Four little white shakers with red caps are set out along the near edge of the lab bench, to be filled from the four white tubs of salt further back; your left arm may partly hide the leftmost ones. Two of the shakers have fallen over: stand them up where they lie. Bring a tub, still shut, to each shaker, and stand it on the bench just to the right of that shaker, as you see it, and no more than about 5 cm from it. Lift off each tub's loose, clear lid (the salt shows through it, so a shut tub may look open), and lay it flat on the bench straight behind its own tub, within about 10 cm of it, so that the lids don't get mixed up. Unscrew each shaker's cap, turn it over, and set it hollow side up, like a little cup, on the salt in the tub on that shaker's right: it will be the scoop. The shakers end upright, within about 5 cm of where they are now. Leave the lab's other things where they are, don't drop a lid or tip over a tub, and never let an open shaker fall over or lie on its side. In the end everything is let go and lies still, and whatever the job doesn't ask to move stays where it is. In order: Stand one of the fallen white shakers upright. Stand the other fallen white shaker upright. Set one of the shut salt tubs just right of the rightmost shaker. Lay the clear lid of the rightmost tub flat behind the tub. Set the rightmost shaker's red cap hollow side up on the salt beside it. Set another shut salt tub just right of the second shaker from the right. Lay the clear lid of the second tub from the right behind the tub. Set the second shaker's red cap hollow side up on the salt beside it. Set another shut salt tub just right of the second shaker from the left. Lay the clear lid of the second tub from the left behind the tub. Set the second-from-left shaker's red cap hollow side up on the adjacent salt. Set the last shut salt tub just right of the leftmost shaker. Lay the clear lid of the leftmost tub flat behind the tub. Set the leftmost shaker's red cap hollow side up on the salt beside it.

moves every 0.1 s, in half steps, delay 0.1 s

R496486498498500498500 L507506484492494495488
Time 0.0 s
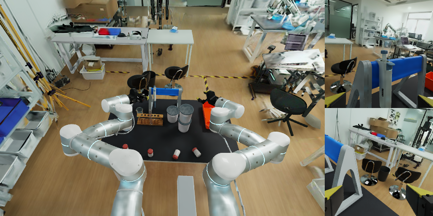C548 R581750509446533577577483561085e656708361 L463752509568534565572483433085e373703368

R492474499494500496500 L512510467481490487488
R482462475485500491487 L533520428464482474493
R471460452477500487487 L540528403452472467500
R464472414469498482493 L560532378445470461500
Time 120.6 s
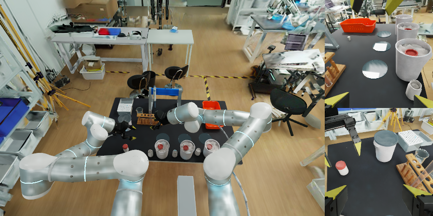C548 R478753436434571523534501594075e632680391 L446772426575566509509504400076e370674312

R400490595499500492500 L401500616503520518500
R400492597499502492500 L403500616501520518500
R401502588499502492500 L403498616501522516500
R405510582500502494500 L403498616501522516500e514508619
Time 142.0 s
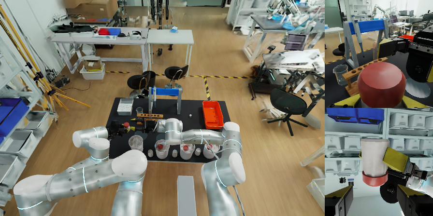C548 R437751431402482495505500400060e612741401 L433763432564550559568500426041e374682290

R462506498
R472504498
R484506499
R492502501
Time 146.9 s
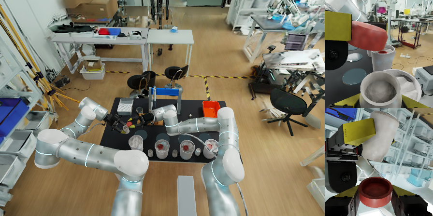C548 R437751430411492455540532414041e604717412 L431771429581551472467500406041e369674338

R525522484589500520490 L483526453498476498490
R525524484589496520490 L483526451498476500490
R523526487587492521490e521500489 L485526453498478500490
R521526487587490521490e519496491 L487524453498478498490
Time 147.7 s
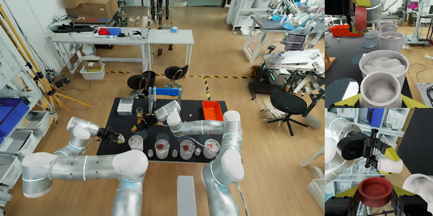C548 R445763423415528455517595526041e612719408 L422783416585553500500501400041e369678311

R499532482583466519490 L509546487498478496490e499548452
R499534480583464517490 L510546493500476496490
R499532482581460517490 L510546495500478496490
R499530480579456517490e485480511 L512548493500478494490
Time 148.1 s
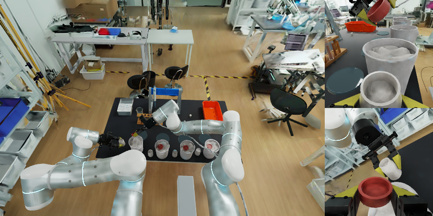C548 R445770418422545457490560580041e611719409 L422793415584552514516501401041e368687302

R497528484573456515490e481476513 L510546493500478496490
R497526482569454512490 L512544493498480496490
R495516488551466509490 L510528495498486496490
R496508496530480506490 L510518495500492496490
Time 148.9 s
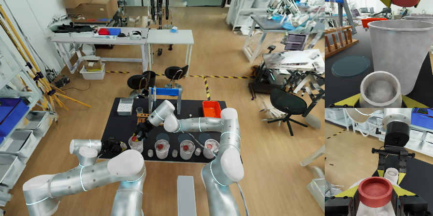C548 R445777413431561461451500587041e607716411 L424804414582550528533500406041e369698295

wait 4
R498510500 L504506502
R496518498 L506514502
R492538495 L508530499
R489552491 L510542499
R493556488 L508540497
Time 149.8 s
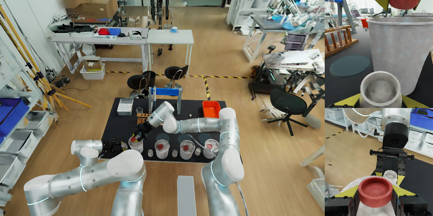C548 R443781413430560462451499587041e605716412 L425807414582550529533500406041e369700296

R497552490 L506534498
R500536494 L500524500
R502524496 L498516498
R502512500500502498514 L496510498500500502528
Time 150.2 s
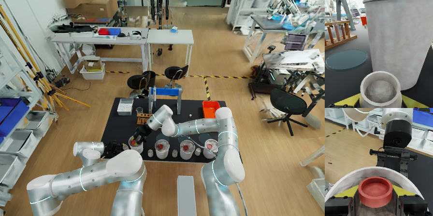C548 R442788412431561461451500587041e602717414 L426812414582549529533500406041e368704297

R500504502500502498509 L498506500500500502528
R500502500500500500505 L500506498498500500520
L500504498
R502500500 L500504498
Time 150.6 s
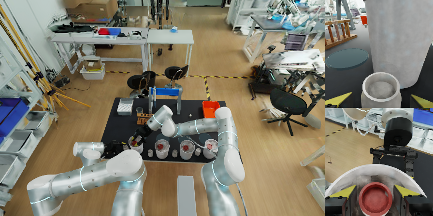C548 R442789412431561461451500587050e601717414 L426813414582550529533500406068e368704298

hold
R502484502 L488492495
R504470502 L477482491
R502448504 L457468489
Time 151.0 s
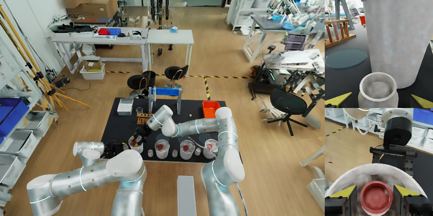C548 R443788412432562461451501587050e602716413 L426812413582550528532499405068e368703297

R502436506 L447458487e509448481
R500446506 L453464491e507454488
R498462506 L467476492
R500484500 L490490493
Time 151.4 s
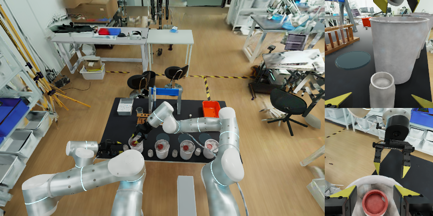C548 R444780413431562462451500587050e605716412 L417805411582550528533500406068e369695295

R500494500 L494496498
L498498498
L498498500
hold
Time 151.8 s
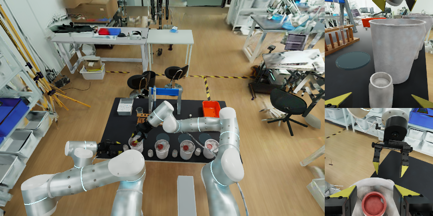C548 R443778413431561462451500587050e606715412 L416804411582550528533499406068e370694294

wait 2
R506484502 L496482498
R510468505 L492464499
R524434529500500502534 L484428505500498500517
R539412544500502502534 L481402511502498500517
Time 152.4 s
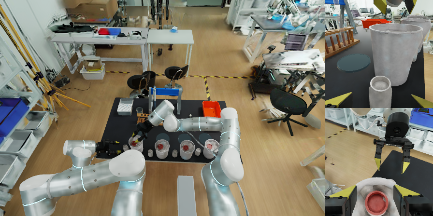C548 R446775413433562460450501587057e608715410 L415799410582550528533499406072e371690293

R550394567502504504520 L477384521502500502509
R561392572502504506500 L480378527e520424497
R557400573502506506500 L484390529e518430503
R552416565502504504500 L488408525
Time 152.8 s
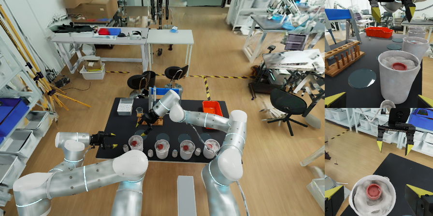C548 R457758422433562460450502587083e618715405 L410777414582550529534499406084e374677291

R529450540 L497452512
R508476524 L498484506
R500498504
hold
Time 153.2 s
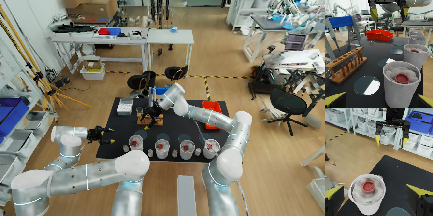C548 R462750428431562461451500587083e622715403 L409768416581550529533500406084e376671291

hold
hold
hold
hold
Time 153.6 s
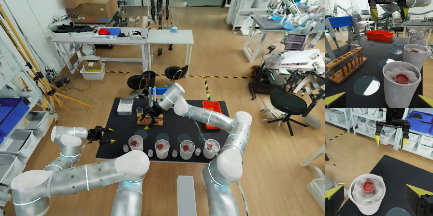C548 R462750428431562461451500587083e622715403 L409768416582550529533500406084e376671291

hold
hold
hold
hold
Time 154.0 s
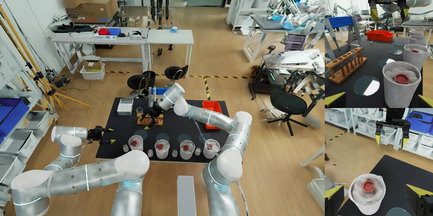C548 R462750428431562461451500587083e622715403 L409768416582550529533499406084e376671291

hold
hold
hold
hold
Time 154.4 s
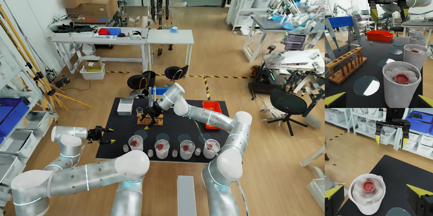C548 R462750428431562461451500587083e622715403 L409768416582550529533499406084e376671291

done
